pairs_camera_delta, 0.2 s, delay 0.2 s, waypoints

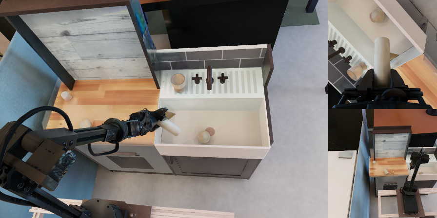R -13 32 689, 36 -7 93, -63 71 30, 28. Camera 793, -18 -45 -87

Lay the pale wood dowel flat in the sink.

position x=+102 y=+6 z=+10 rotation rx=-23.2 ry=+8.7 rz=-11.3 grip=-11
